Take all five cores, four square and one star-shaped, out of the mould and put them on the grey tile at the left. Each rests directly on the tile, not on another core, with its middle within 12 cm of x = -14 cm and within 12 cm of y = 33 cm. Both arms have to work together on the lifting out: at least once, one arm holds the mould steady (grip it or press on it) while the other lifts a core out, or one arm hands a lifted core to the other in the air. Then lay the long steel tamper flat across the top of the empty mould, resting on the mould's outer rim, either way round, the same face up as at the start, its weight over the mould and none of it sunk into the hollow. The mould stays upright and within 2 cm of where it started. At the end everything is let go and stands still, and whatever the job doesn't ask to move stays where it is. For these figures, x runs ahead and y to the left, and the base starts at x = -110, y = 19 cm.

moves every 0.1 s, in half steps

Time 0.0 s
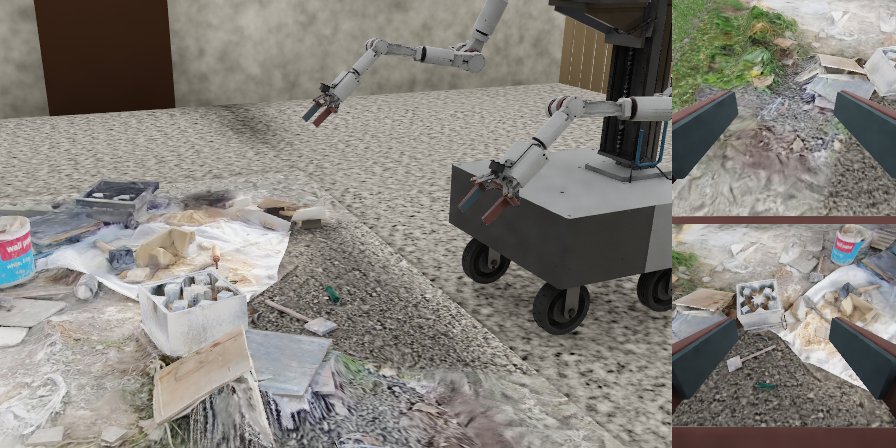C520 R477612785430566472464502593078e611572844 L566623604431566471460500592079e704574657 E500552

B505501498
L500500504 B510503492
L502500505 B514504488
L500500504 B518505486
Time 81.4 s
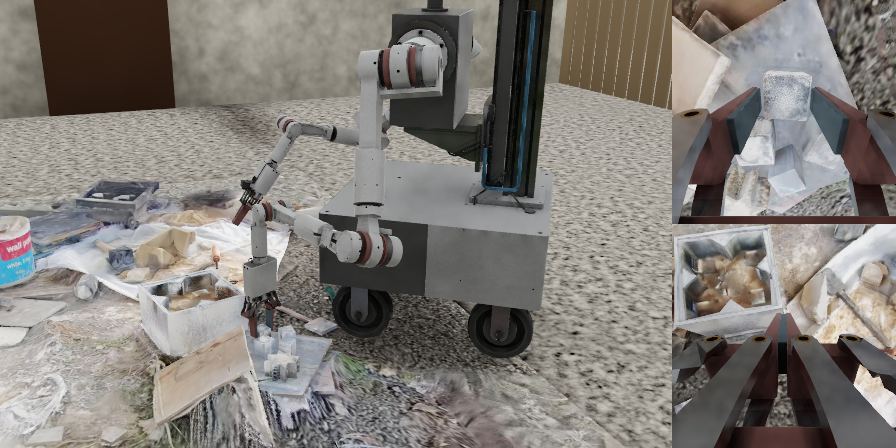C520 R423680757445581481464497593000e534631828 L450721665499600501570500571046e506635598 E500552

hold
hold
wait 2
R510472530 L500454500
R520442561 L500408500
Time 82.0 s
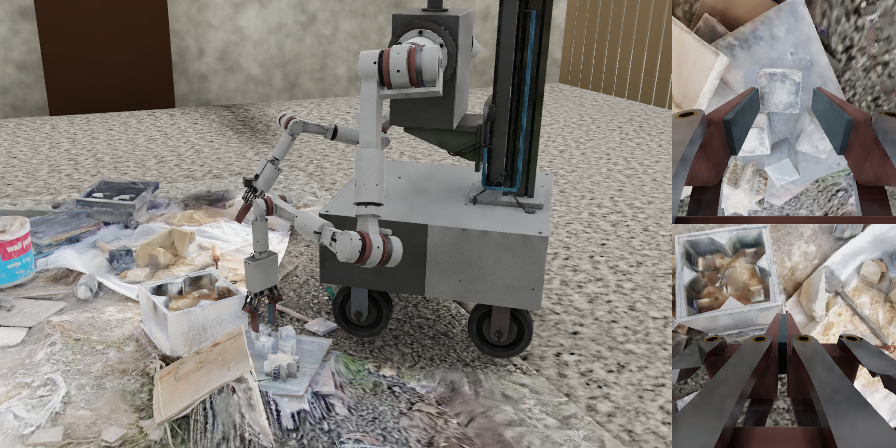C520 R426677761445581481464498593000e534631831 L451715666500600501570500571047e505635599 E500552

R521432577 L490398528500498500495
R521432577 L482404554500496500495
R521434577 L475420579500496500500
R520432575 L474434588500496500500
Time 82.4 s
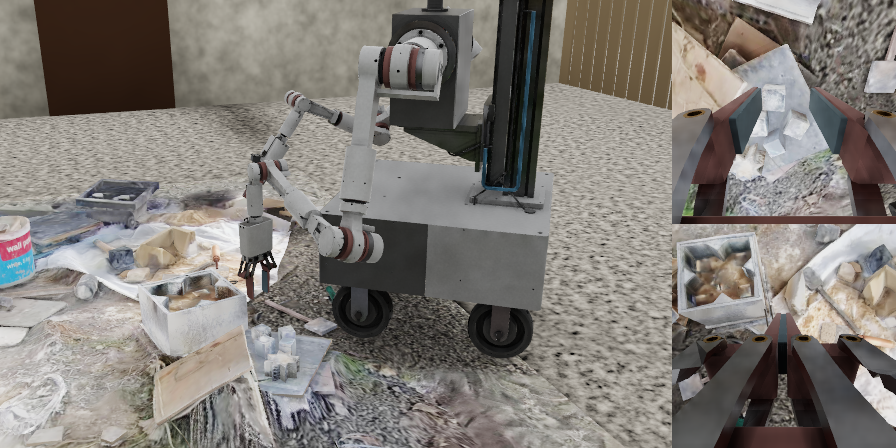C520 R431663776445582481464498593000e536630843 L447697676500600499568500573043e495635608 E500552

R521432577 L472438595500496500500
R520432575 L472438595
R510460545 L482464556
R500488515 L493490519
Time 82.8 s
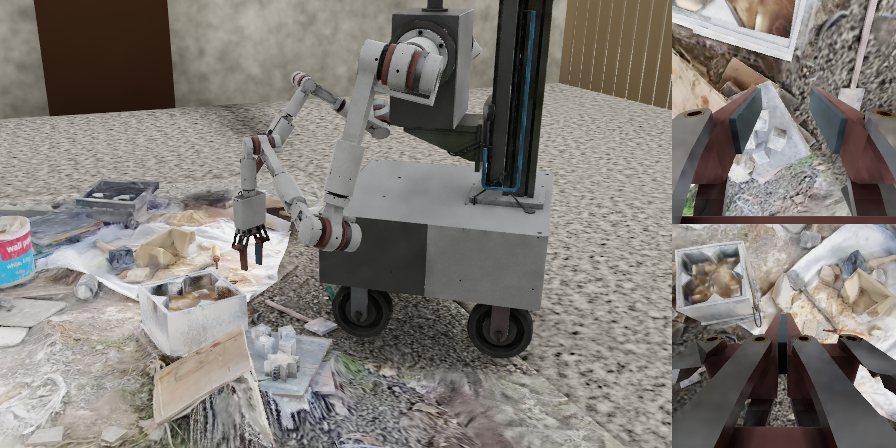C520 R434652789444581482465497594000e537627852 L442687692499600500568500574043e486635623 E500552

L500500500
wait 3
B498496500
B495492500
B492489500
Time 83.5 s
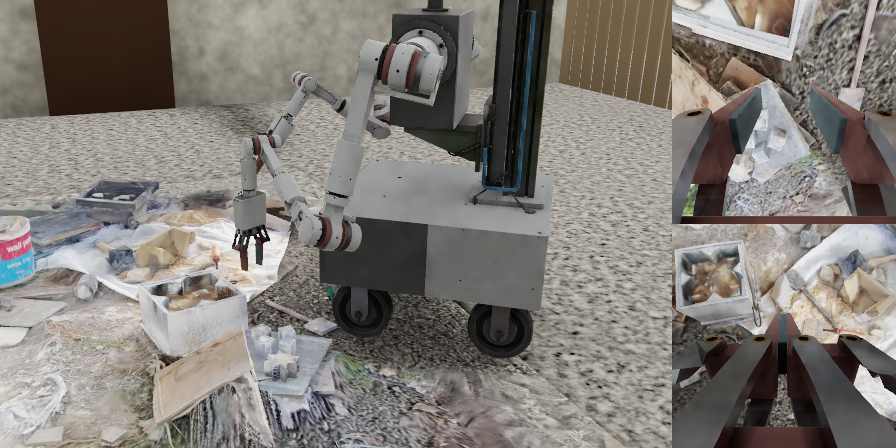C520 R434652790444581482465497594000e538627852 L443687692500600500567500574043e486635624 E500552

B490486500
B489484500
B488484500
B488484500
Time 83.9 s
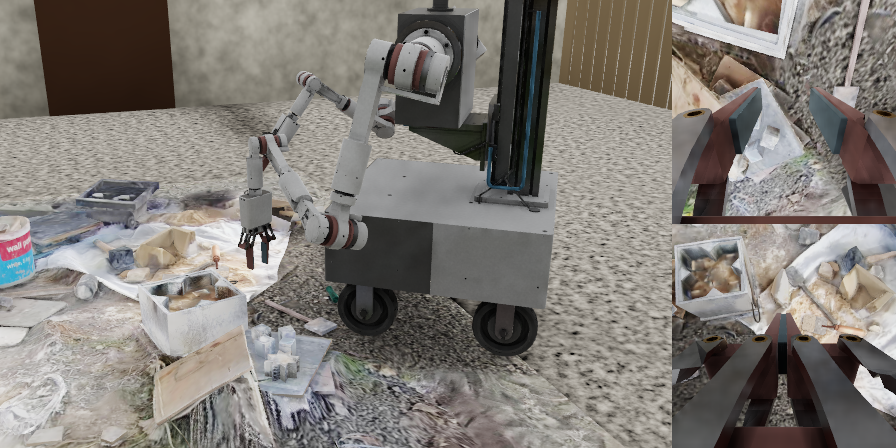C520 R438652792444581482465497594000e542627855 L447687695500600500567500574043e490635626 E500552

B488484500
B488484500
B488484500
B489484500
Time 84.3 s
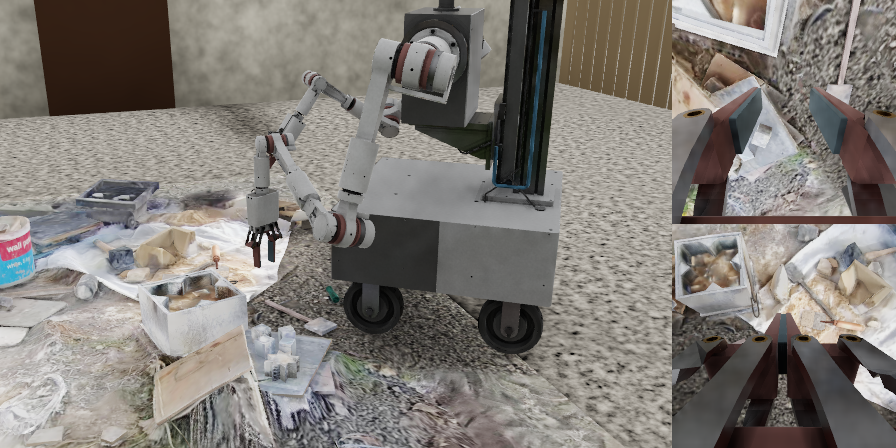C520 R442652795444581482465497594000e546627857 L451687698500600500567500574043e494635629 E500552

B489484500
B489484499
B488484500
B488484500
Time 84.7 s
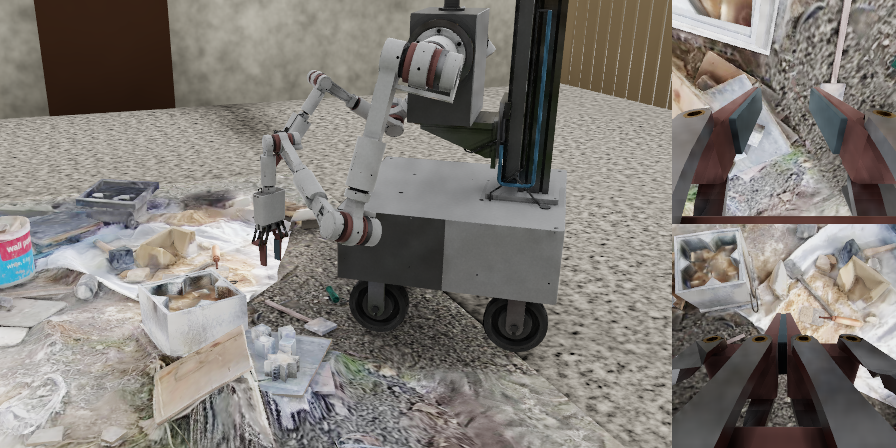C520 R446652798444581482465497594000e550627860 L455687700500600500567500574043e498635632 E500552

B488484500
B488484500
B492488500
B495492500
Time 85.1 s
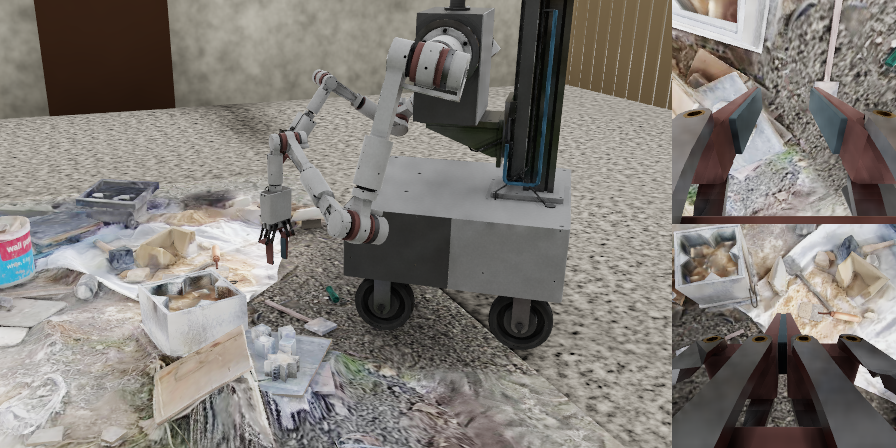C520 R450652800444581482465497594000e554627863 L459687703500600500567500574043e502635634 E500552

B498496500
hold
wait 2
L504514507499498498500e501502504
L514548529499498496500e502504514
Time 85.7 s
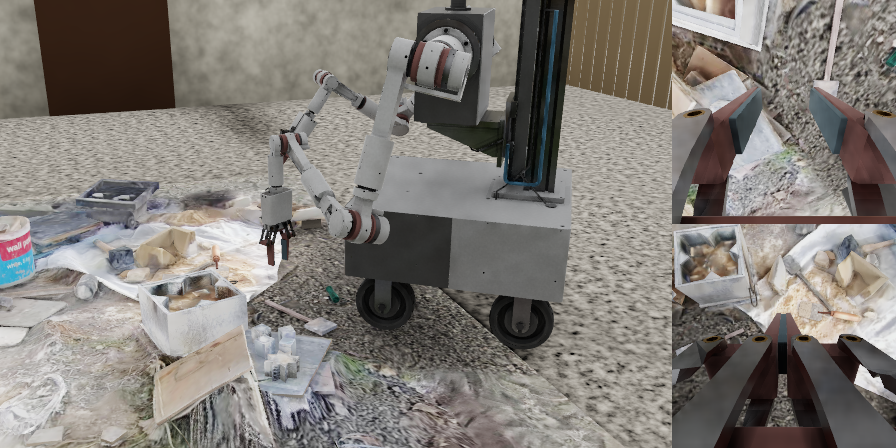C520 R451652801444581482465497594000e554627863 L460689704500600499567500575043e502636635 E500552

L527588550498500494500e502506525
L542622564496502493500e503508535
L552640563493502492500e503508541
L560640554494502494500e504508543
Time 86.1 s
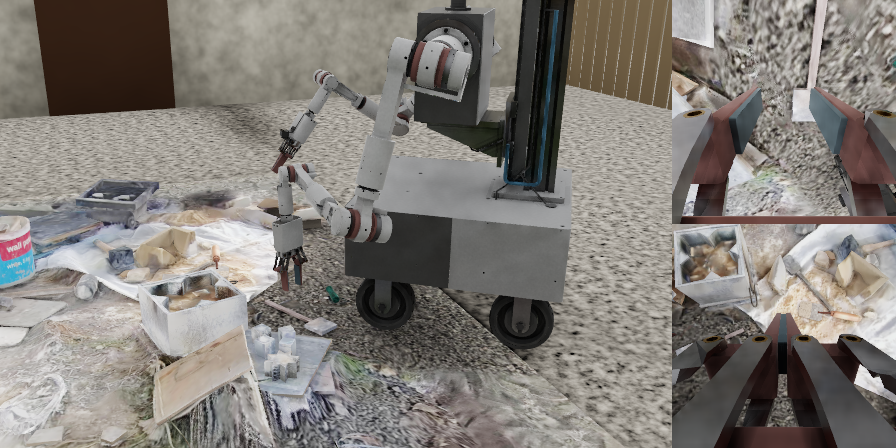C520 R451652801444581482465497594000e554627863 L469716716506600496567499575043e503637642 E500552

L557626540495502497500e504506539
L547600527495504497500e504506532
L530562513e501502523
L512522504e501500508
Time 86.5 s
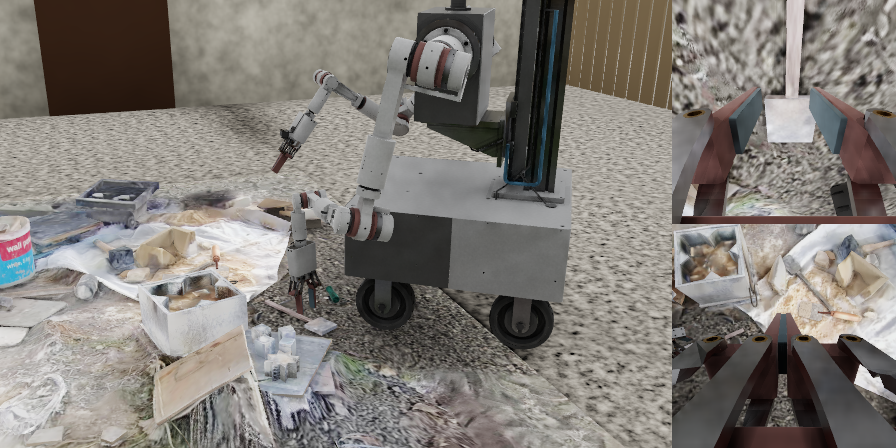C520 R451652801444581482465497594000e554627863 L478734721508600494568500573043e504638647 E500552

L502504499
hold
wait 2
L498508507
L495518516498502501500
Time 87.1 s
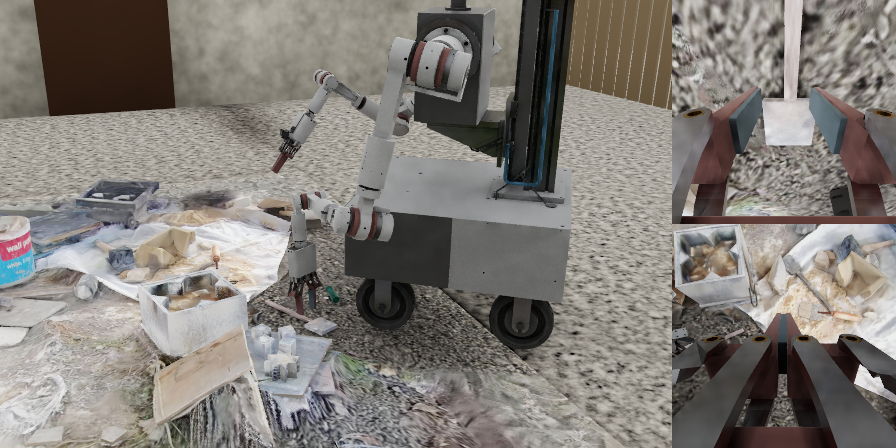C520 R451652801444581482465497594000e554627863 L477735722508599493568500573043e505639649 E500552

L496514514e528514529
L498516507e538518521
L504524505
L504530499
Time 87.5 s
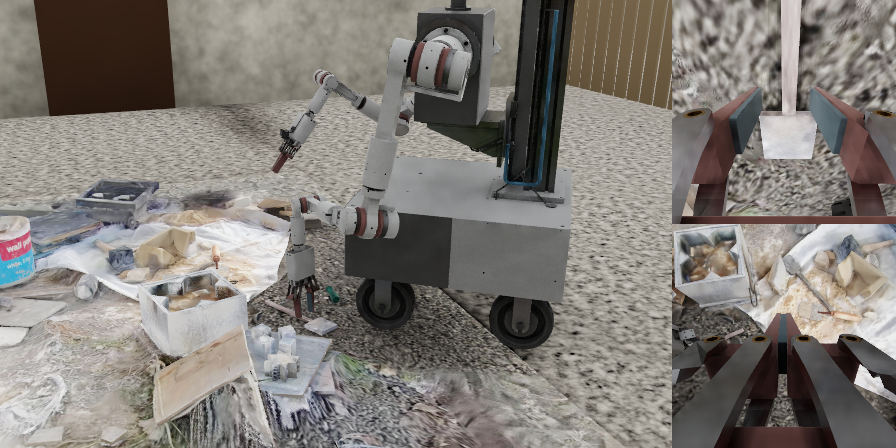C520 R451652801444581482465497594000e554627863 L476739724507600493568501573043e508641654 E500552

L502528499
L500516500500500500460e512506504
L500504500500500500460e511504503
L502500499502500499470
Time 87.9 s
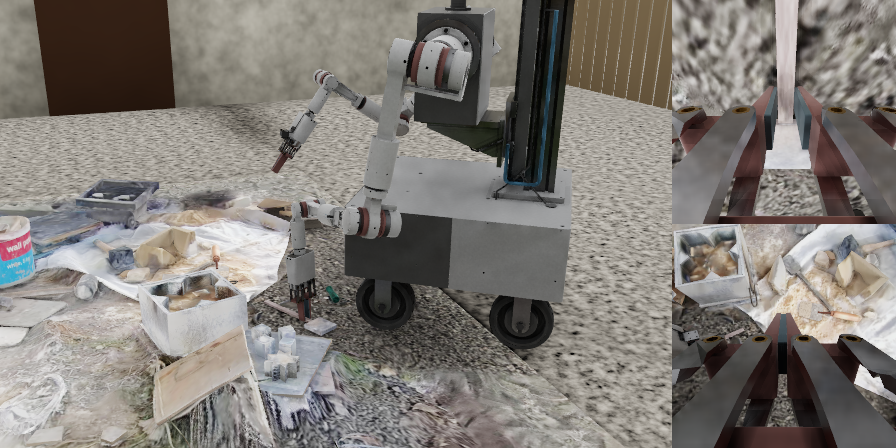C520 R451652801444581482465497594000e554627863 L476742725507600494568500573015e510641655 E500552

L500500500500502500486
L500500500500500500486
L500500500500500500486
L499458498
L500412500
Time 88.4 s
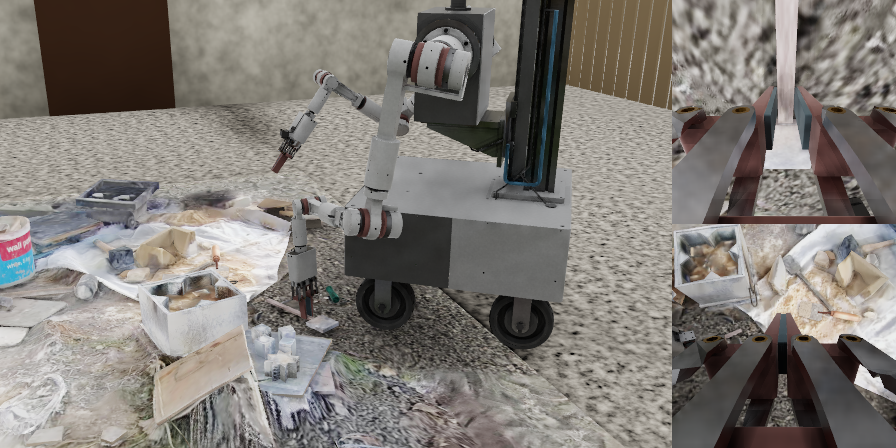C520 R451652801444581482465497594000e555627863 L478736724508599493569500572015e510641654 E500552

L501398502
L497396503
L497396503e502500499
L497396503e502500506
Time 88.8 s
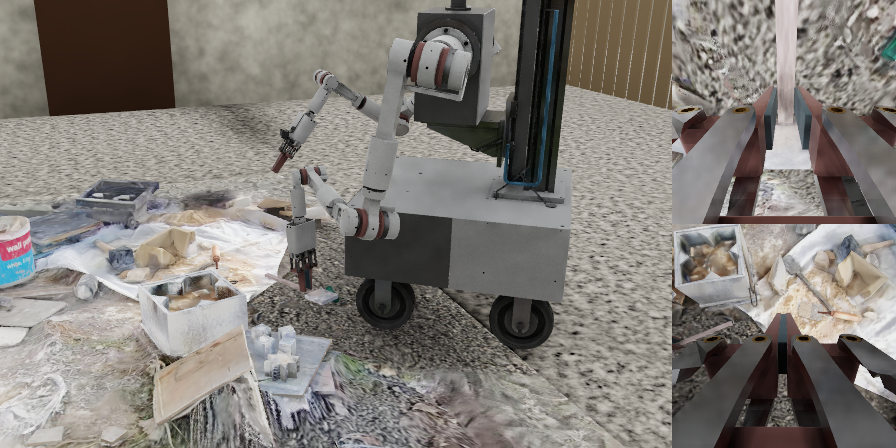C520 R451652801444581482465497594000e555627863 L477715723507599492569501572015e508640652 E500552

L499398504
L499396504
L497440505
L497484505
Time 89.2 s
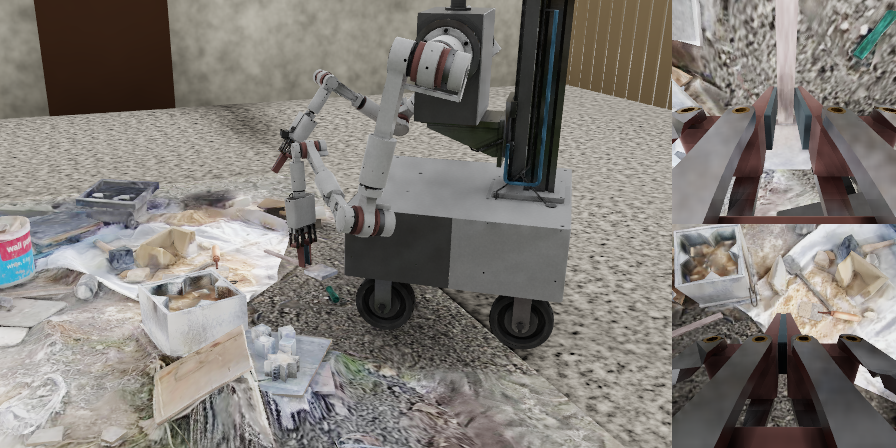C520 R451652801444581482465497594000e555627863 L477699724507600493569500572015e506639654 E500552

hold
hold
hold
L491502499e497498499
L465508497499504503490e486494502
